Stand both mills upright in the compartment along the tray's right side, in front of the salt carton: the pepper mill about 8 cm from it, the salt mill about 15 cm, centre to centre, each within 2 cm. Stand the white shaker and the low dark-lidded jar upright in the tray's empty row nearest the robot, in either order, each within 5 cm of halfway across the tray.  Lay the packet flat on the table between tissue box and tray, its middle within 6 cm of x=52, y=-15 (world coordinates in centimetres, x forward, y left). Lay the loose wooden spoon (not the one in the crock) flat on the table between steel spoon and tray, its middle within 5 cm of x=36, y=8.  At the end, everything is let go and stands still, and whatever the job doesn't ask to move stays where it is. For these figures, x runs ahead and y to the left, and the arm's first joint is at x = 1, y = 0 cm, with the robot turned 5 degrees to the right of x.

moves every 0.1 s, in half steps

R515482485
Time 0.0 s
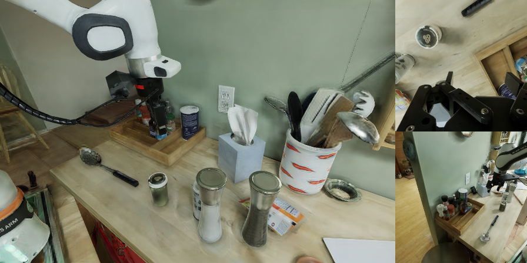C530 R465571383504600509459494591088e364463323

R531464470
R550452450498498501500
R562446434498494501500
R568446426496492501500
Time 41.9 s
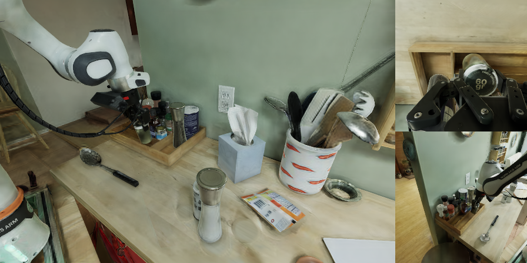C530 R441588418511598515418501558055e371462331

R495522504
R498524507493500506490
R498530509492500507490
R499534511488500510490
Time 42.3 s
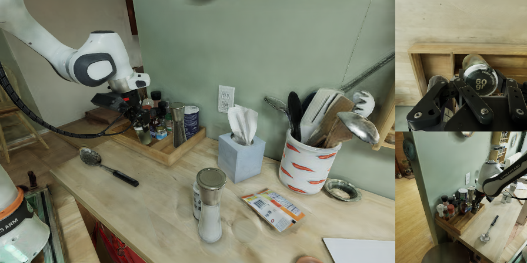C530 R440589417511598514418501558055e372462332

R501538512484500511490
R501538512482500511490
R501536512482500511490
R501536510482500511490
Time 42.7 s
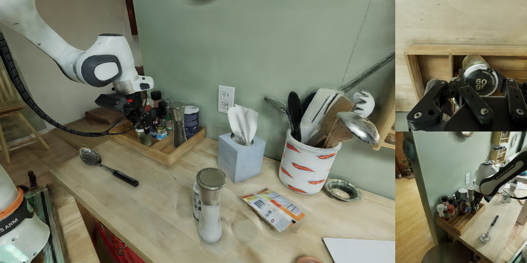C530 R441592419507599510418500558055e375463336

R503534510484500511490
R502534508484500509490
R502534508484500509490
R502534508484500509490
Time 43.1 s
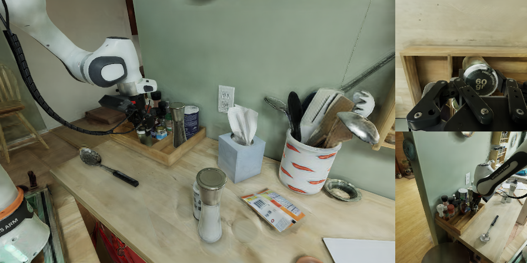C530 R441595419504600506418500557055e379463339

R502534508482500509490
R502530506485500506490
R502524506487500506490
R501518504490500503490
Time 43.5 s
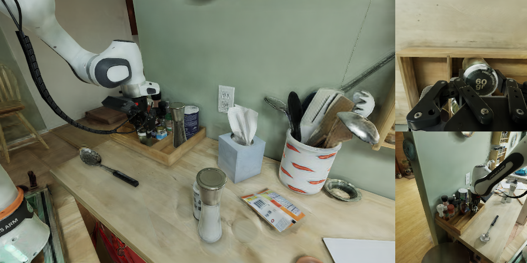C530 R441598420501600503418499557055e381464343

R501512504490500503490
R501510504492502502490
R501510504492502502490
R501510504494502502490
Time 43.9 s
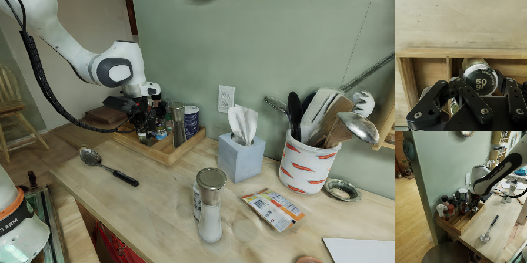C530 R441598420501600500418500557055e382464344

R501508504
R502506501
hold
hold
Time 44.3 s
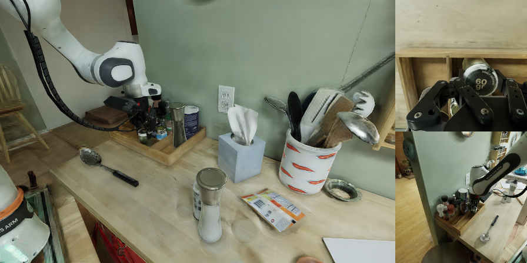C530 R441599420500600499418501558055e383464345

hold
hold
R500502500500500500533
R500502500500500500533
R500502500500500500533
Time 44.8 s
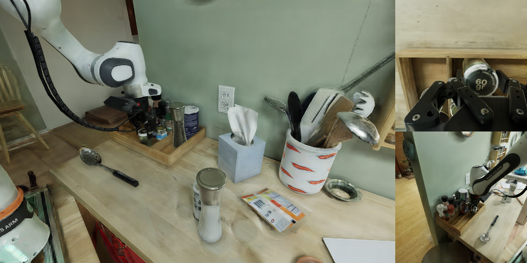C530 R441599420500600499418501558066e383464345

R500500500500500500527
R501498502502498499518
R501496502502498499509
hold
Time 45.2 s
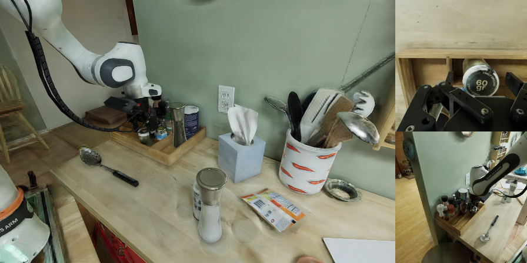C530 R442600420500600499418501558088e383465345

hold
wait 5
R502472491
R506446484
R521418457
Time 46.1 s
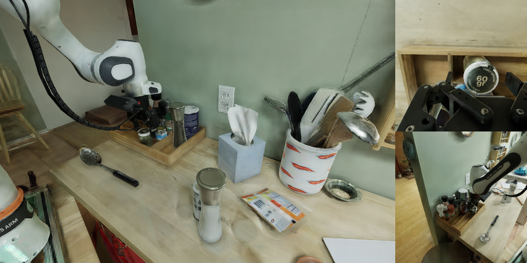C530 R443597420501600500418501557088e382464343

R533398428
R548394399
R554398383
R548416386
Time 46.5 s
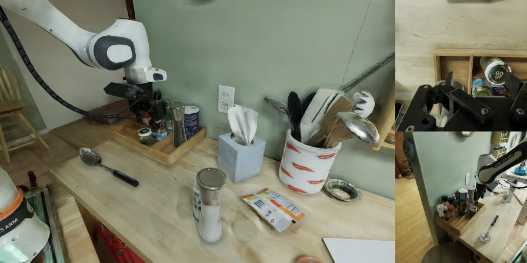C530 R451582408501600500418501557088e375463334

R538434395
R533450405
R517468430
R519472430
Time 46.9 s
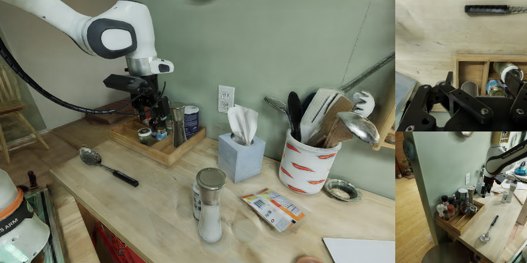C530 R458574396501600501418500557088e370463327

R523472427
R532466418
R526470432
R530468431
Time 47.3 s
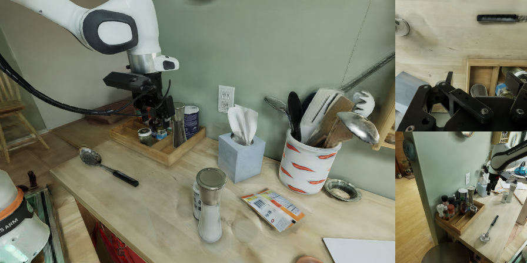C530 R463570386501600501418501557088e368463324

R534468430
R540466422
R532472437
R535470434
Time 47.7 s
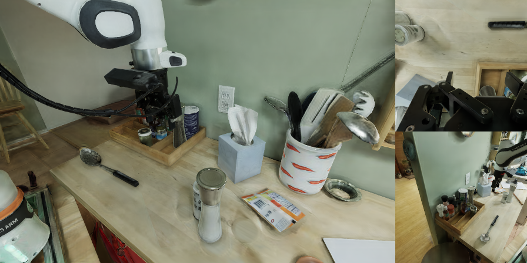C530 R469566377501600501418501557088e367463322

R536470431
R544468421
R534474436
R537474433
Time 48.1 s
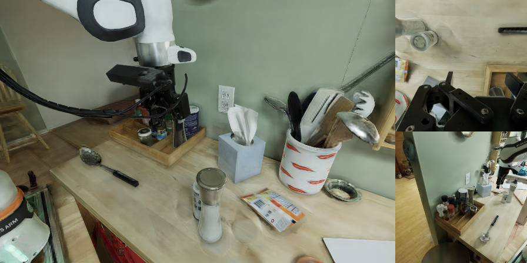C530 R475563367502600501418501557088e367463322

R539474433
R546472422
R538480437
R543484433495500504500
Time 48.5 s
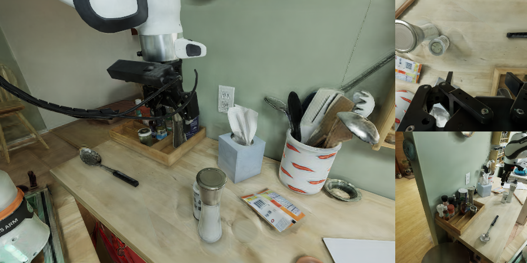C530 R480558358502600501418501557088e368463321

R547488432495500506500
R554490422495500506500
R546494435495500506500
R547498432495500506500
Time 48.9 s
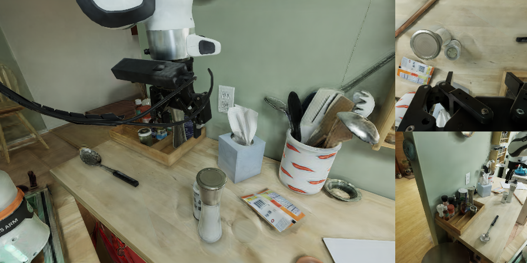C530 R487557348503600501418502557088e371463321

R549500432495500506500
R556500421495500506500
R546502435495500506500
R545508439496500507500
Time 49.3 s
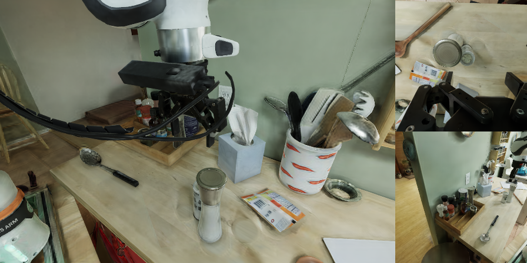C530 R493556339503600501418502557088e374463323

R541512447496500507500
R540512451498500507500
R537512454500500506500
R533510463
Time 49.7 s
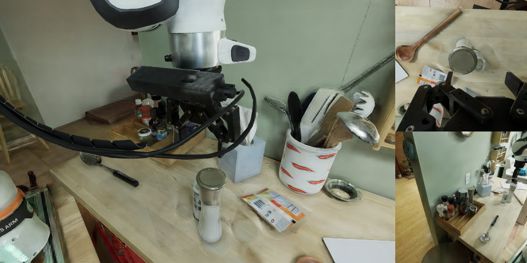C530 R497557332502600499418503557088e379463324

R526514474
R522516483
R519520488
R518520491
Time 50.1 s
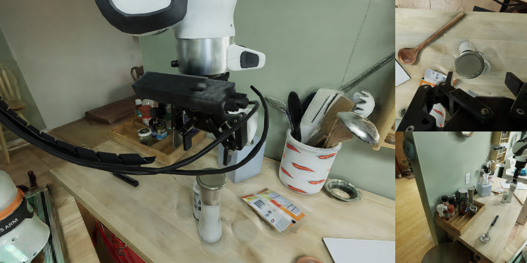C530 R500559328501600499418501557088e382463325

R519520488
R519520488
R518516491
R517512493
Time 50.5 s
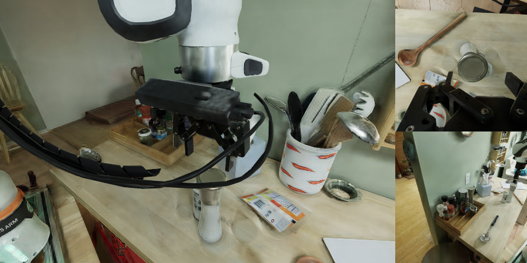C530 R500561327500600499418501557088e384463326

R516508497
R514506498
R512504499
R512504499
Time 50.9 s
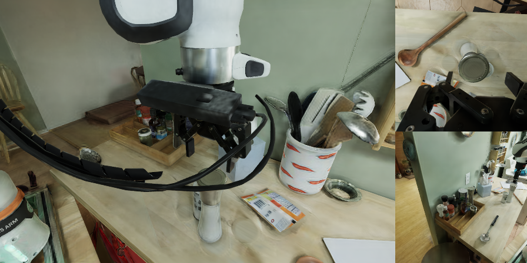C530 R501562326500600499418501557088e385463327

R512504499
R508504500
R504504501
hold
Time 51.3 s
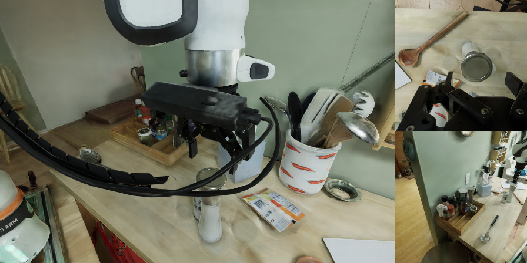C530 R502562326500600499418500557088e386464327

hold
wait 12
R498516499
R499536496
R499550496
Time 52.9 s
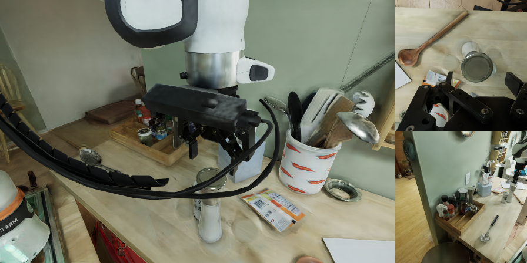C530 R502564326500600500418501557088e387464327

R499558496
R501556498
R503546497
R503540497
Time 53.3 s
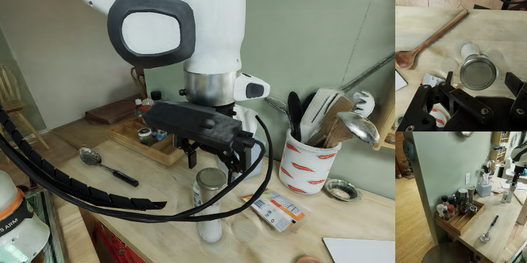C530 R502570326500600500418500557088e388464328

R505534496
R505532496
R505532496
R503532497
